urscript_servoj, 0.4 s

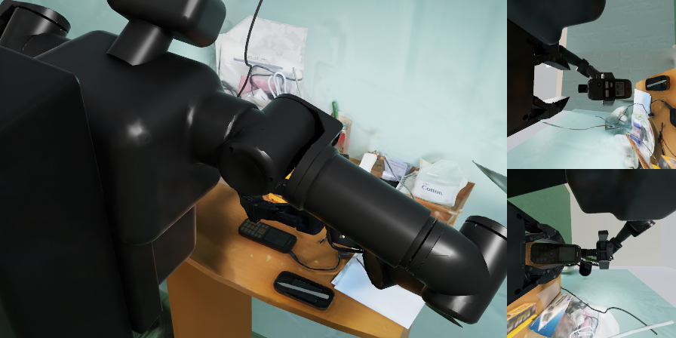R joints -4 -75 54 -116 -41 -31 42, 205 -71 198, -4 99 -13, 100 4 -5, 50. L joints -44 72 -90 -138 -138 21 15, 194 -49 312, 1 -100 7, 100 1 0, 69. Camera -557 -549 1035, 64 40 -65, 53 -85 0
servoj([-0.0724, -1.3168, 0.9346, -2.0280, -0.7090, -0.5411, 0.7295]) # right
rq_move(132) # right
servoj([-0.7617, 1.2640, -1.5712, -2.4169, -2.4097, 0.3617, 0.2651]) # left
rq_move(85) # left

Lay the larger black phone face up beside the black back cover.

servoj([-0.1143, -1.3441, 0.8744, -2.2219, -0.5830, -0.1109, 0.6207]) # right
rq_move(163) # right
servoj([-0.7698, 1.3148, -1.5648, -2.4406, -2.3953, 0.3760, 0.2823]) # left
rq_move(83) # left
